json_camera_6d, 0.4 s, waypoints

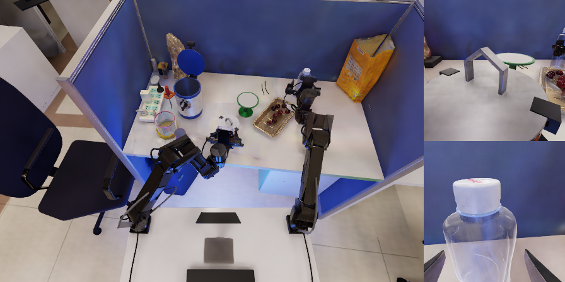R 467 -303 1137, 20 -81 54, 98 17 -11, 87. L 75 -55 1016, 25 -82 51, 97 19 -15, 67. Camera 916, -1 -52 -85
{"right": {"position": [0.467, -0.303, 1.137], "rotation": [-0.001, -0.556, -0.831, 0.979, 0.168, -0.113], "gripper": 0.087}, "left": {"position": [0.075, -0.055, 1.016], "rotation": [-0.027, -0.536, -0.844, 0.969, 0.193, -0.154], "gripper": 0.067}}

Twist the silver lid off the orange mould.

{"right": {"position": [0.464, -0.292, 1.129], "rotation": [-0.001, -0.556, -0.831, 0.979, 0.167, -0.113], "gripper": 0.088}, "left": {"position": [0.075, -0.060, 1.009], "rotation": [-0.015, -0.540, -0.841, 0.968, 0.204, -0.148], "gripper": 0.054}}
